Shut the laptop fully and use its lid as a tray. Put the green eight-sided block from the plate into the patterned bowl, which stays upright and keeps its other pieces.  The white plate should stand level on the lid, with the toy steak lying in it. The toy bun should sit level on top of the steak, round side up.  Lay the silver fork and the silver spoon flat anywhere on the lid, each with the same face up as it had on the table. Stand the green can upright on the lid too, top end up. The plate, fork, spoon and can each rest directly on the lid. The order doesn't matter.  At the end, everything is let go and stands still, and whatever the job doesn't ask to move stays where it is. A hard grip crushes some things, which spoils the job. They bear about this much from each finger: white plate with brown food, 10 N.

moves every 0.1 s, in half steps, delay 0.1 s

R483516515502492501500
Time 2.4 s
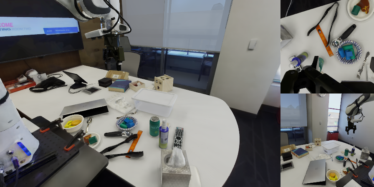C527 R468559412498598480431513572089e386452349

R468532528502486501500
R451548543504478501500
R441558552506474502500
R438560555507472503500
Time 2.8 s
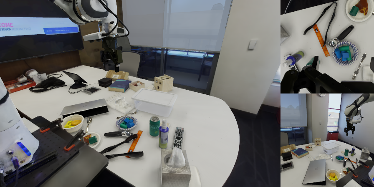C527 R463563416499598480427513567089e386452350

R456544541507480503500
R456542541507480503460
R453544544507478503460
R444552551509476504460
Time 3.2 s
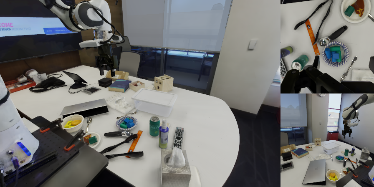C527 R456571422500598482419511558081e386452352

R454544542507480503460
R452546541507480505460
R450548545507478505460
R443554553509476505460
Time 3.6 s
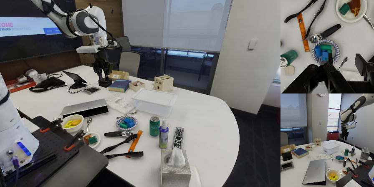C527 R449578428501599484414509549039e386453355

R455544543507480503466
R453546544507480503476
R452548546507478503487
R444552551507476505500
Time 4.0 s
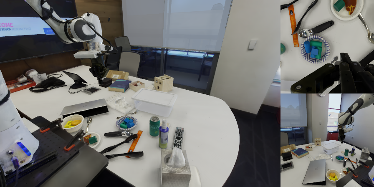C527 R443584434502599486409508541003e387453359

R454542540507480505500
R453546544507480505500
R452548546507478505500
R445554554509476505500
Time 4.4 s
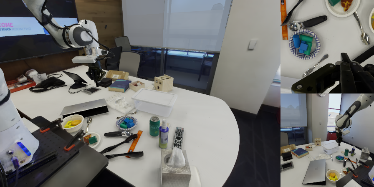C527 R435590440503599488405506531000e389454363

R454544542507480505500
R453546544507480505500
R452548546507476505500
R445554554507474505500
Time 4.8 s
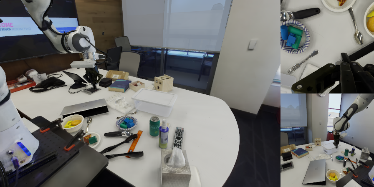C527 R427598447503600490402504519000e390457370

R457544544507480505500
R458548548507478503500
R458550552507474503500
R453556559507468503500
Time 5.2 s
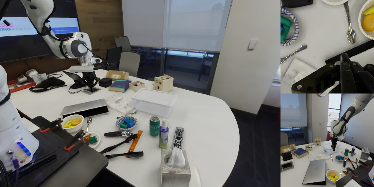C527 R420605452502600493400502508000e392459376

R463546550506476502500
R465550551506472502500
R466556553507468503500
R464558555507466503500
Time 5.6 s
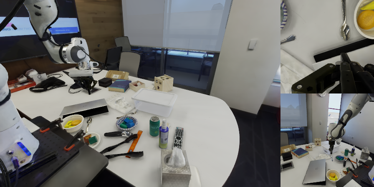C527 R413612458501600496400501495000e393463383

R459566557506470502500
R458572559506474500500
R460570559506478500500
R464576555504486500500
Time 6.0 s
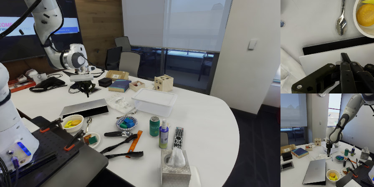C527 R406621463500600498402500481000e395468391

R470576550503492499500
R478570545
R487556538
R497548531
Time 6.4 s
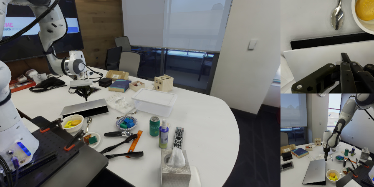C527 R399632468499600499403499476000e396475399

R503540527
R506534524
R507530522
R505526519
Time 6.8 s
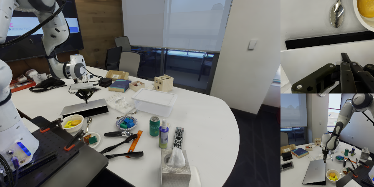C527 R398638470499600498403499476000e396480404

R506520517
R506520517
R507520516
R507520516
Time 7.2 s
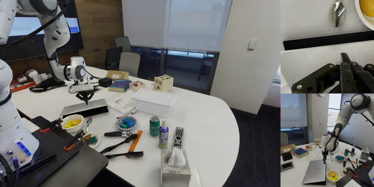C527 R398641470499600498403499476000e396482406

R508516514
R508512514
R508506514
R508502514
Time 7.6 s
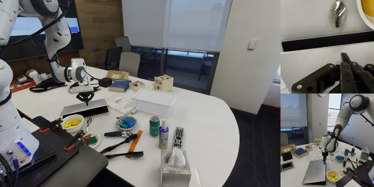C527 R398643471499600498403499476000e396484407

R506502513
R506502513
R505502510
R503502508
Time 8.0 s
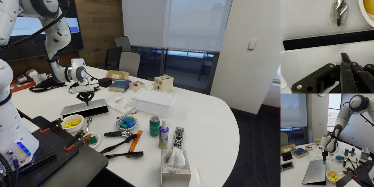C527 R398643472500600499403500476000e396484407

R503502503
hold
hold
hold
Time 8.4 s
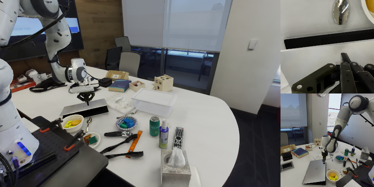C527 R399643472501600500403500476000e395485408

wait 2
R498504499
R498510499
R498514499
R500518500
R500520500
R501520503
R501520503
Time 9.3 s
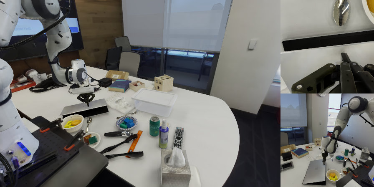C527 R399646472500600500403500476000e396486409

R501520503
R499518502
R499520502
R499520502
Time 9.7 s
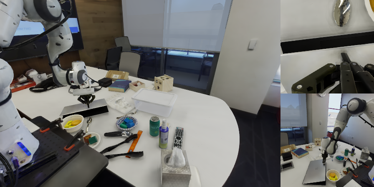C527 R399648472500600500403500476000e396488411

R501518503
R501520503
R501520503
R501520503
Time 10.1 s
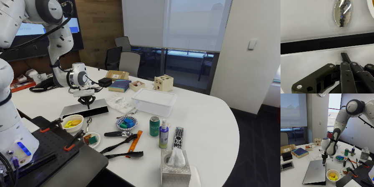C527 R399651472500600500403500476000e396490412

R499520502
R499520502
R499520502
R501520503
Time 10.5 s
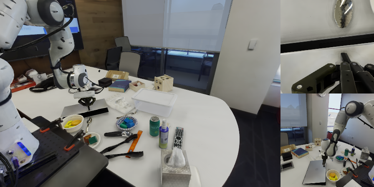C527 R399654472500600500403500476000e396493413

R501520503
R501520503
R501520503
R499520502
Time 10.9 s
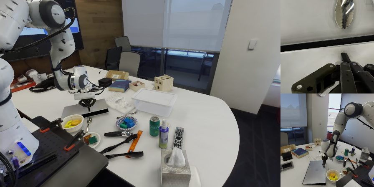C527 R399656472500600500403500476000e396495414

R499518502
R499520502
R501520503
R501520503
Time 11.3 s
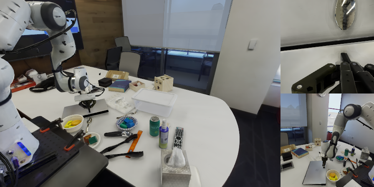C527 R399659472500600500403500476000e396497416

R501520503
R501520503
R501520503
R501520503
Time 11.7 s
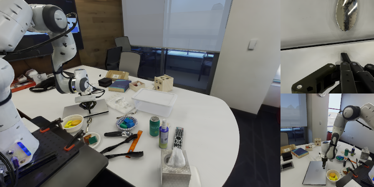C527 R399662472500600500403500476000e396499417

R501520503
R501518503
R499524502
R500500500
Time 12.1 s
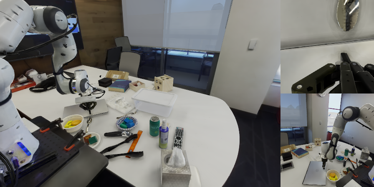C527 R399663472500600500403500476000e396500417

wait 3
R500474500
R500448500
R512406492
R519370479499498502500
R538378451502492505500
R555400429505484508500
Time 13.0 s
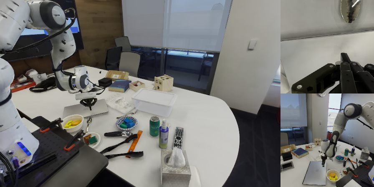C527 R401654475501600503403502476000e397494414

R566426412509478510500
R558454400513476511500
R543470394516474513500
R525478396516474513500
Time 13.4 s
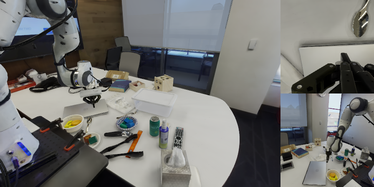C527 R412645466498600508405500469000e407485404

R506480397519472512538
R491478396521470512538
R483476399521472512535
R475480398521472512525
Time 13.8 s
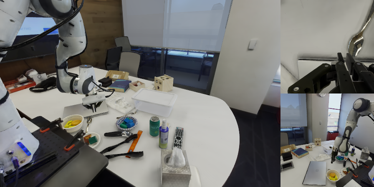C527 R416645452490598517410498457017e419485395

R473484399522470511516
R470490407522472511506
R470506417520476510500
R474520430518480509500
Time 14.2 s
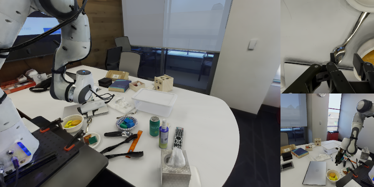C527 R413645438482595524416498446038e429486387

R479528443515482506500
R484532459509488504500
R489532474508492501500
R492528486504494500500
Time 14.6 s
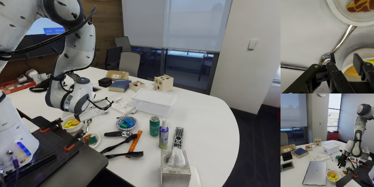C527 R410649429477593528419498441038e436491384

R497524490503494499500
R500522496503494497500
R504516500503496497500
R504518500503496497500e511520500
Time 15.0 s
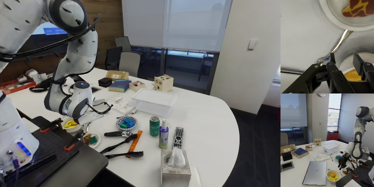C527 R409652427476593529420498440038e438496386

R504520500
R506520500
R503514503
R505508504
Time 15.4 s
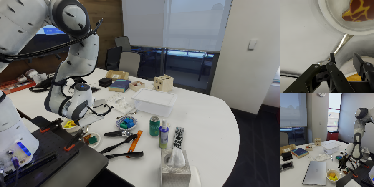C527 R409655427476593529420498439038e438498387

R505504504
R505502504
R505500504
R505500504
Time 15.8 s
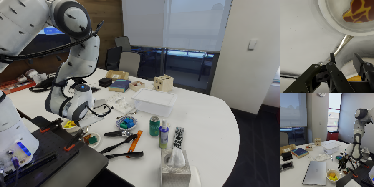C527 R409656427476593529420499439038e439499387

hold
hold
hold
hold
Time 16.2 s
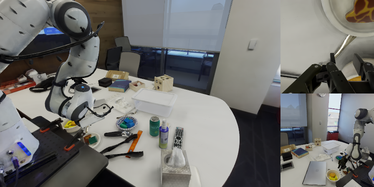C527 R410656428477593530421500439038e439500387

R500498496
R500498496
R497498497
R496498499
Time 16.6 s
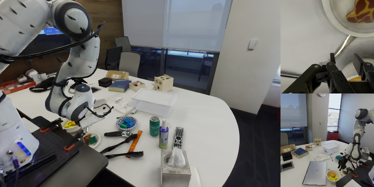C527 R410656427477593530421500439038e439500386

R496498499
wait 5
R496514505
R492528510
R490542513
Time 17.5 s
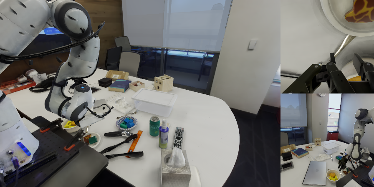C527 R409656427477592530421500439038e440500387

R488554519
R492556521
R494554521
R500546517
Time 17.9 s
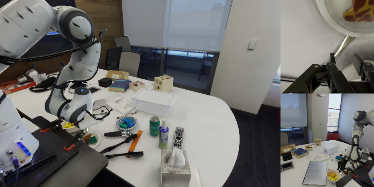C527 R407661429476592530421499439038e440505390

R503538514e502536516
R518528524496498494500e493514519
R527520534493498491500
R527514536492498493500
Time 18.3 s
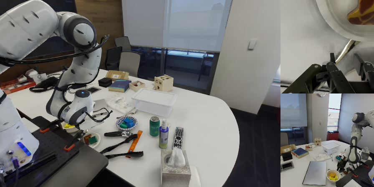C527 R407665430477593530420500440038e439509392

R523512535487496490488
R519508533483496489488
R520504531481498488490
R519504522482498491500
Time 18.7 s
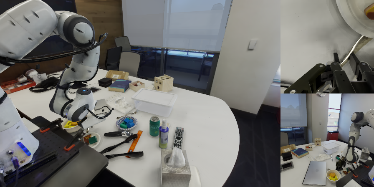C527 R410666435481594527421501439026e436508396

R518504520484500492500
R520504514482500491500
R523504513481502488500
R521504512483502489500
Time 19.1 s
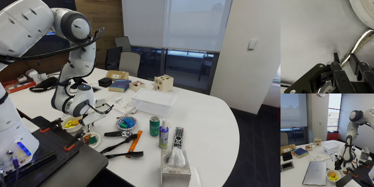C527 R410666438483596523421501438026e431505400

R518504514485502490500
R518504514486502492500
R518504509487502495500
R517504507489502496500
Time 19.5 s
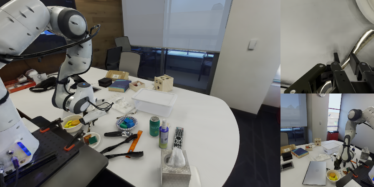C527 R411666439487598518422501438026e425503404

R516504504491502496500
R514504503493502497500
R514504503493502497500
R512504502493502497500
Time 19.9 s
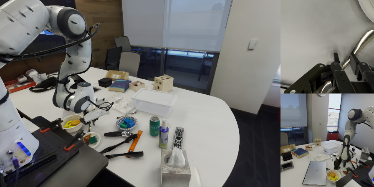C527 R412666440488598517422501438026e424502404

R512502502493502497500
R507502503
hold
hold
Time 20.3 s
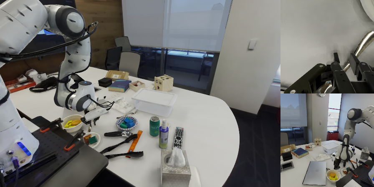C527 R413666440489599513421500439026e422501405

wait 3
R499474497
R498446499
R490414513498502499500
R481388527496506499500
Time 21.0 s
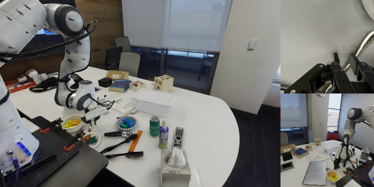C527 R414664441490599513421500439026e421499405

R472396534484516496527
R469416535475526492527
R463442541468530490524
R462464549466532487514
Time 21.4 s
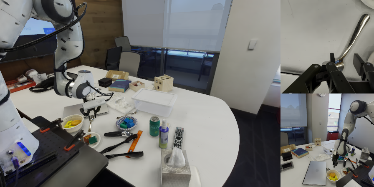C527 R413654445492599507417497445038e414488403

R468480560465534486500
R475492563467534485500
R487500551476526489500
R493508545479524492500
